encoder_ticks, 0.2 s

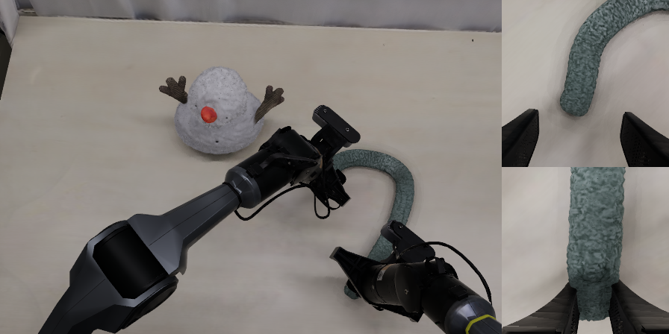R joints 25 90 -30 16 26 44, 209 -177 51, 10 18 -98, -52 -83 -21, 19. L joints -47 137 -113 -1 49 -2, 398 -96 73, 26 -26 -93, -69 -72 1, 60. Camera 85 -4 925, 34 3 -94, 8 -100 0
2338,3074,1705,2226,2343,2547,19,1512,3605,768,2038,2605,2030,60

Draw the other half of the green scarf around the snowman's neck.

2338,3065,1700,2218,2343,2548,0,1512,3604,767,2041,2609,2028,58
